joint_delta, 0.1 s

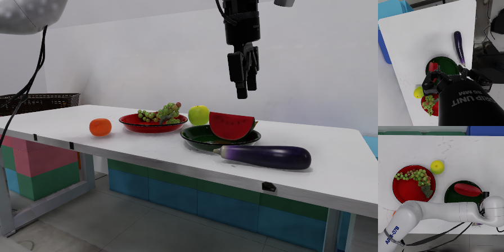R joints 39 104 180 -44 -72 -101 -6, 559 -244 154, 19 0 -98, -90 -39 -18, 69. Camera 99 -639 203, 57 79 -22, 81 -59 0

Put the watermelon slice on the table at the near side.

R505494503508501495488501
